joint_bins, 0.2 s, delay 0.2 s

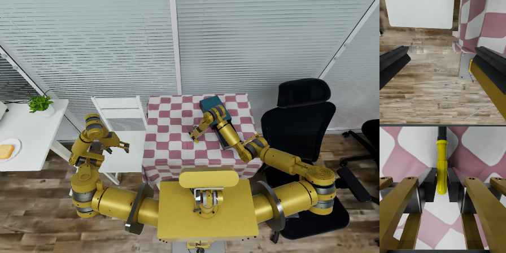R joints -40 107 79 -54 -3 92 -2, 492 9 30, 20 16 -97, 59 -81 -1, 15. L joints 33 49 -63 -114 -77 135 -69, 356 483 127, 2 -2 -100, 1 -100 2, 91. Camera -175 49 1240, 54 0 -84, -2 -100 -1

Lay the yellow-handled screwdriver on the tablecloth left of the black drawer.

126 126 128 126 131 127 127 111 128 128 128 128 128 128 128 255
